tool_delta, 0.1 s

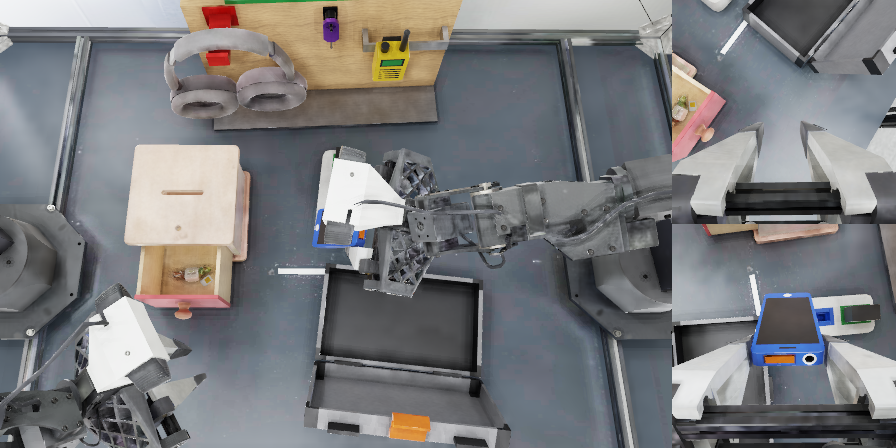R 30 592 181, -49 84 21, 16 -15 97, 52. L -157 580 15, 53 81 25, 55 -11 -83, 30. Camera 792, 1 96 30, 100 -1 0

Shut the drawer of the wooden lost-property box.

R479532524496490500484 L474480522512495492494
